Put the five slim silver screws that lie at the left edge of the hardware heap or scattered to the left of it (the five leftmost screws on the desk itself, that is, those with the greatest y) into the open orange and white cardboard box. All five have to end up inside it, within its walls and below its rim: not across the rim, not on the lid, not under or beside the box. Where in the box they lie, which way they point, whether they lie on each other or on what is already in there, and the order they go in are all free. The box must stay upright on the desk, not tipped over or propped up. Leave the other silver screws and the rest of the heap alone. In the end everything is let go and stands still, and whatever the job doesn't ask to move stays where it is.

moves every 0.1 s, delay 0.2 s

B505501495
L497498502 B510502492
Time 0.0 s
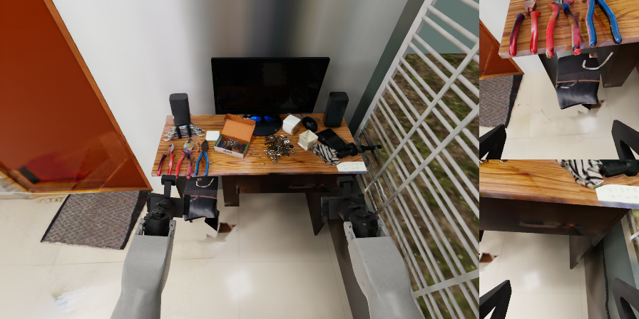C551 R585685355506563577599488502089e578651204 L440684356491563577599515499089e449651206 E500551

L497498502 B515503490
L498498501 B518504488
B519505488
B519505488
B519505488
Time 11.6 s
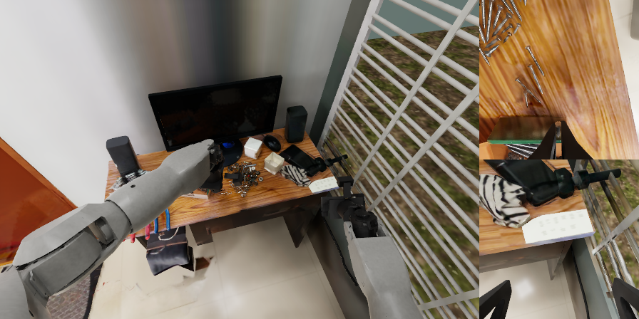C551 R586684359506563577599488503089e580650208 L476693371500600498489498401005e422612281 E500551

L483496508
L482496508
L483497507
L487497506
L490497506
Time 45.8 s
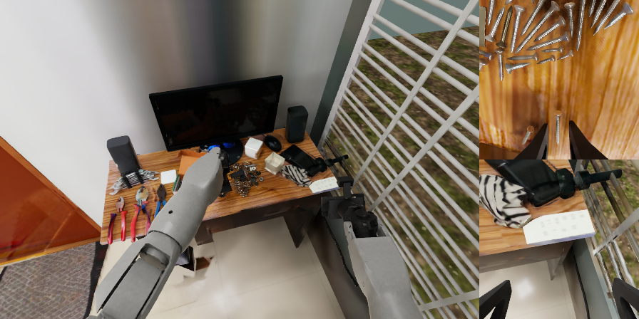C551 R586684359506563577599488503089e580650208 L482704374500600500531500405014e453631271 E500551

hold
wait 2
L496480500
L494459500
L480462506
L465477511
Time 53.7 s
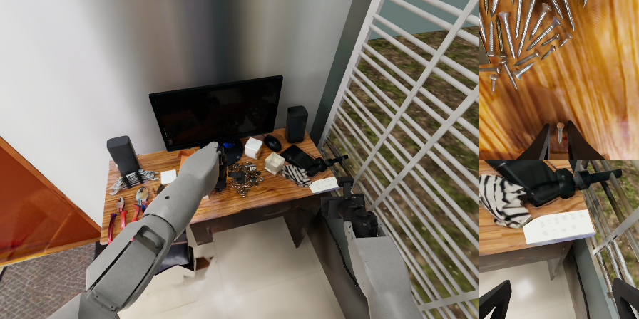C551 R586684359506563577599488503089e580650208 L480704380500600501492501400012e449625278 E500551

hold
hold
hold
L498478499500500500506
L497455498
L482450499
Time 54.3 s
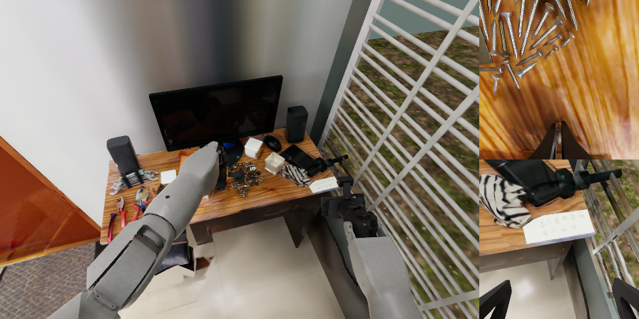C551 R586684359506563577599488503089e580650208 L480704379500600499492499400005e448625278 E500551

L461459499
L459482498
L470502497
L483512494
L494509495e490498497
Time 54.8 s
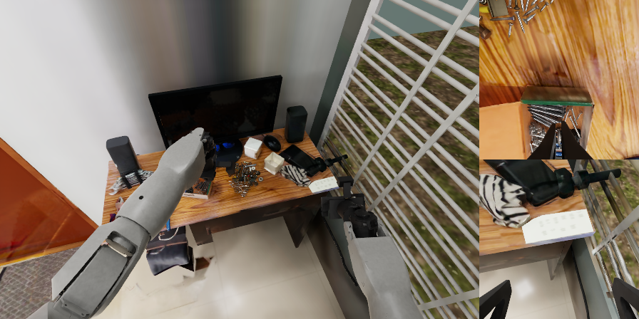C551 R586684359506563577599488503089e580650208 L467688378500600500493500400005e435624275 E500551

L493504499e488496500
L490500501
L486496506
L489498504
L492501502
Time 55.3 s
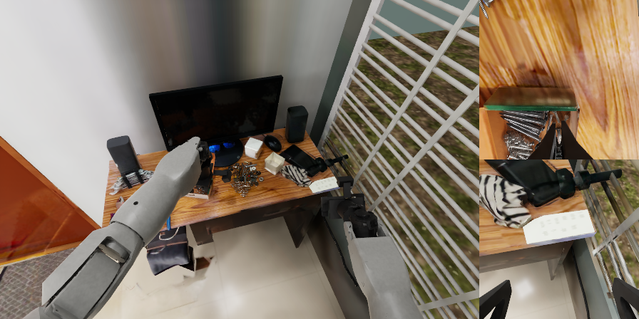C551 R586684359506563577599488503089e580650208 L467693374501600498491498400005e432624273 E500551

L495500502
L495499502
L497498502
L498497503
L499497503
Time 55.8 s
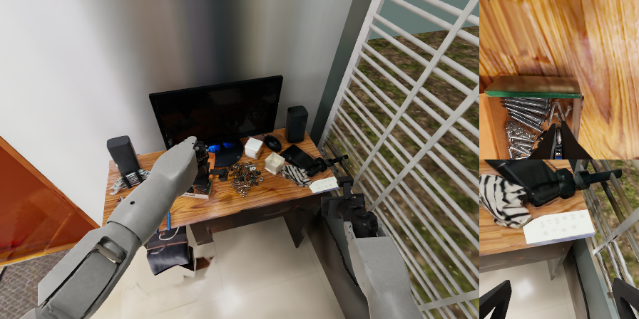C551 R586684359506563577599488503089e580650208 L464693374500600499491499400005e431624273 E500551

L499497503
L499498502
hold
hold
hold
hold
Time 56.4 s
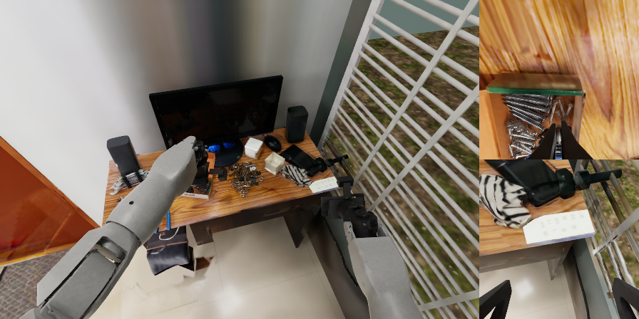C551 R586684359506563577599488503089e580650208 L464693375500600499492499400005e431624273 E500551

L500508501
L500516502
L500518500
L503514498
L505506499500500500514
L505502499500501500505
L503501499
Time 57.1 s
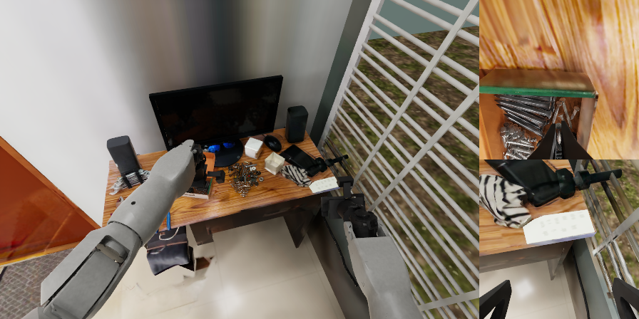C551 R586684359506563577599488503089e580650208 L462698376500600500493500400006e432624273 E500551

L502501499
L502501499
hold
hold
L502481500
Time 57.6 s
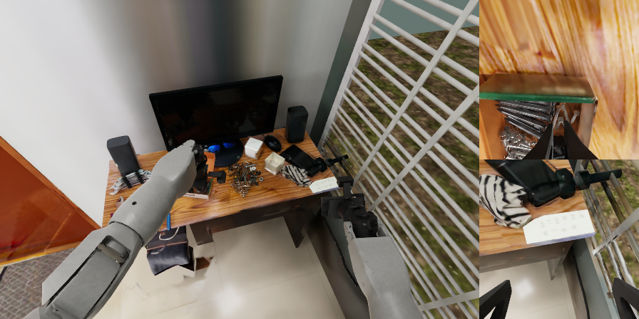C551 R586684359506563577599488503089e580650208 L462698376500600500492500400009e432624273 E500551

L501460500
L500455495500500500540
L495460492502499501540
L492468487501499501540e470491493
L495473485500500500540e471489494
L494485491500500501536
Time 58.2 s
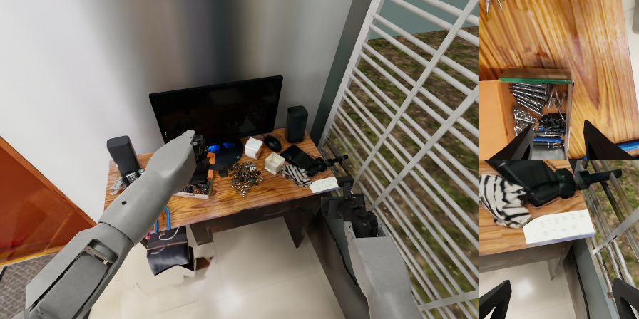C551 R586684359506563577599488503089e580650208 L465682373501600500491500400048e426623272 E500551

L494493499501499501520
L497499501500499500507
hold
hold
hold
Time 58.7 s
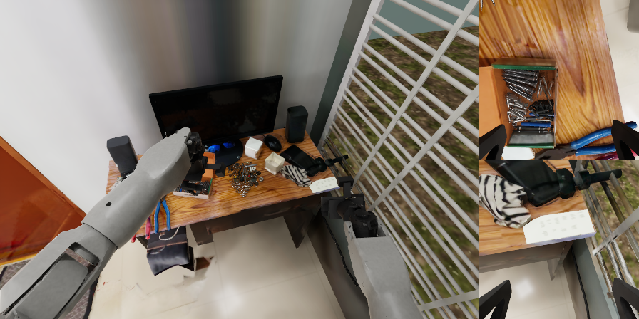C551 R586684359506563577599488503089e580650208 L463678369500600500492499400088e419621270 E500551

hold
hold
hold
hold
hold
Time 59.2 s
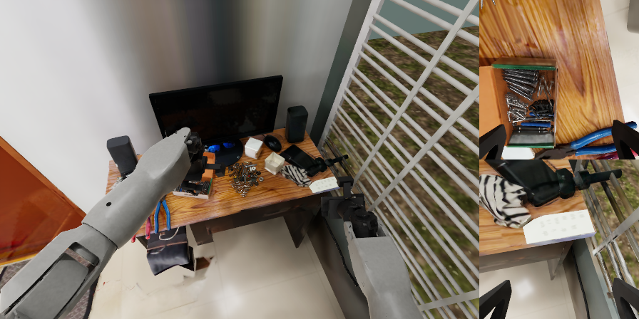C551 R586684359506563577599488503089e580650208 L463678369500600499492499400089e419621270 E500551

hold
hold
hold
hold
hold
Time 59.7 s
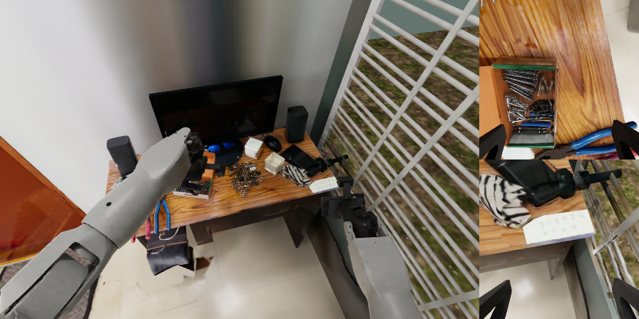C551 R586684359506563577599488503089e580650208 L463678369500600499492499400089e419621270 E500551

done
